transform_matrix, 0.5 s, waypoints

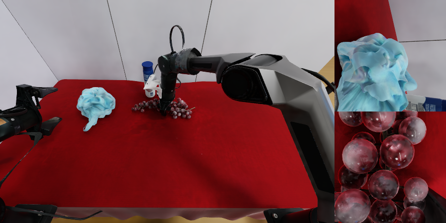R 419 -14 21, 8 6 -100, 97 -23 6, 67. L 300 344 149, 91 -12 -40, 37 -20 91, 99. Camera -1 -16 455, 67 -1 -74, 0 -100 1
right matrix: 0.222 0.972 0.079 0.419 0.972 -0.227 0.060 -0.014 0.076 0.064 -0.995 0.021; gripper: 0.067
left matrix: 0.185 0.372 0.910 0.300 0.973 -0.198 -0.117 0.344 0.137 0.907 -0.399 0.149; gripper: 0.099

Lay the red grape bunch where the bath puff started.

right matrix: 0.223 0.972 0.080 0.419 0.972 -0.228 0.060 -0.015 0.077 0.065 -0.995 0.021; gripper: 0.046
left matrix: 0.188 0.365 0.912 0.300 0.973 -0.199 -0.121 0.343 0.137 0.910 -0.392 0.150; gripper: 0.100
